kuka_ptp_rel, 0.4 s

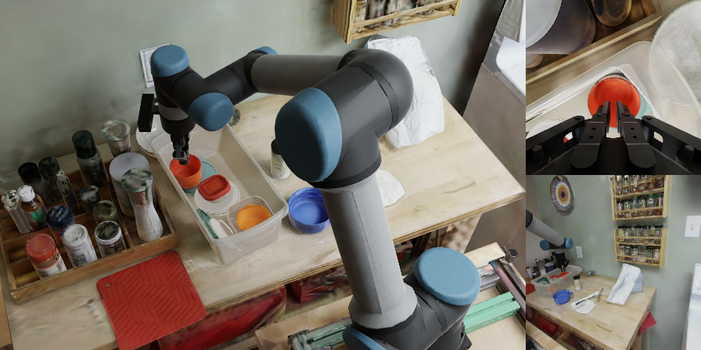R joints -161 -63 95 -122 -90 -50, 545 334 99, -1 0 -100, 93 -36 -1, 9. Camera -400 508 1201, 58 -23 -78, -36 -93 0

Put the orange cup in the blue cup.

PTP_REL {A1 -0.02, A2 0.25, A3 0.21, A4 -0.44, A5 0.01, A6 -0.41}
GRIP(9.0)
